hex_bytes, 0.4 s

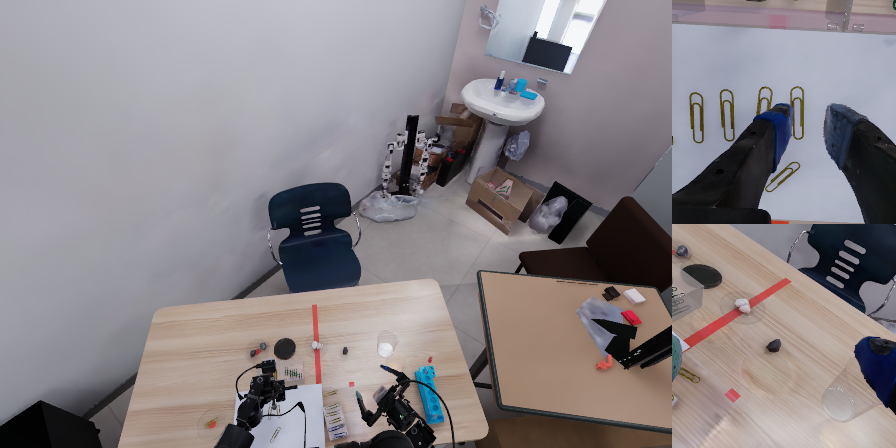R 68 1056 328, -58 24 78, 72 -29 63, 94. L -238 1221 333, 0 99 14, 99 -2 15, 18. Camera 1281, -2 74 67, 100 3 0

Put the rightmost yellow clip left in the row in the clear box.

8008008008008008000007257FF88B8077EB7C4CCA
